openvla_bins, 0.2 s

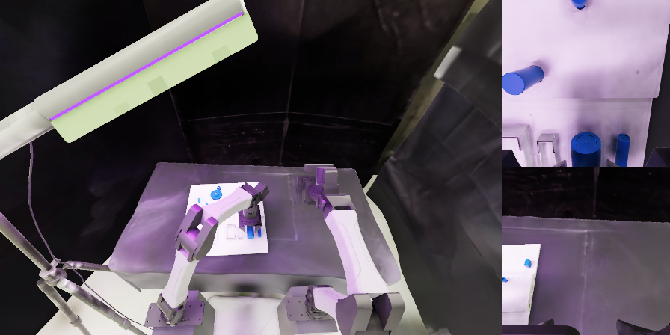R 224 117 786, -2 -11 99, 100 0 2, 74. L -4 285 888, -1 62 78, 100 -5 5, 44. Camera 882, 1 -68 -74

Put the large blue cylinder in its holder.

128 128 128 128 128 128 254 129 129 127 127 127 126 153
